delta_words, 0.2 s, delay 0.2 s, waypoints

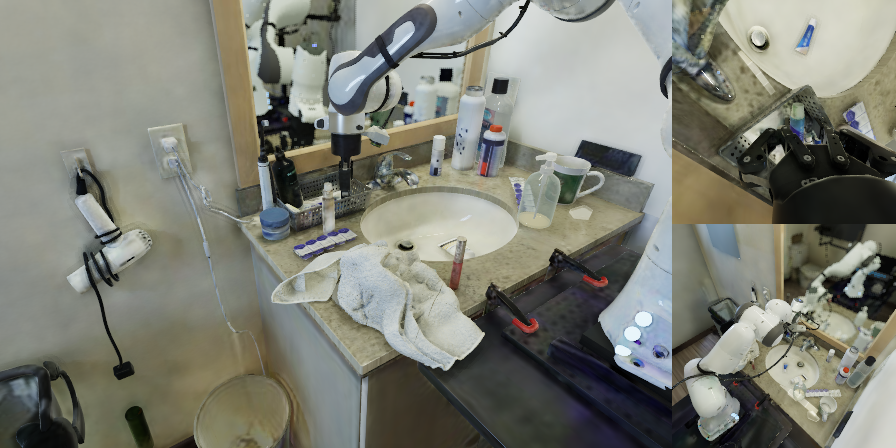R 20 467 911, -1 98 -18, -6 -18 -98, 46. Camera 503, -1 51 86, 100 1 0

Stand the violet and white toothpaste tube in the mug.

R left 9 down 16 away 5 ccw 1 tipleft 2 close 1
